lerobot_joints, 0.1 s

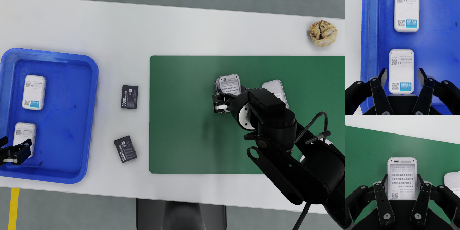R joints 28 -3 41 65 -113 39 -36, 387 -123 63, 41 9 -91, 20 -98 0, 59. L joints -30 57 8 -68 -95 2 4, 221 481 46, 34 -2 -94, -7 -100 0, 67. Camera 307 31 695, 1 1 -100, 4 -100 -1
{"right_j1.pos": 28.3, "right_j2.pos": -3.4, "right_j3.pos": 41.3, "right_j4.pos": 65.0, "right_j5.pos": -112.9, "right_j6.pos": 38.8, "right_j7.pos": -35.9, "right_grip.pos": 68, "left_j1.pos": -29.8, "left_j2.pos": 57.0, "left_j3.pos": 8.0, "left_j4.pos": -68.5, "left_j5.pos": -95.4, "left_j6.pos": 2.5, "left_j7.pos": 4.1, "left_grip.pos": 76}

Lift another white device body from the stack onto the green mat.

{"right_j1.pos": 28.4, "right_j2.pos": -3.3, "right_j3.pos": 41.2, "right_j4.pos": 65.1, "right_j5.pos": -112.9, "right_j6.pos": 38.9, "right_j7.pos": -36.1, "right_grip.pos": 58, "left_j1.pos": -29.8, "left_j2.pos": 57.4, "left_j3.pos": 8.0, "left_j4.pos": -68.5, "left_j5.pos": -95.2, "left_j6.pos": 2.4, "left_j7.pos": 4.2, "left_grip.pos": 75}
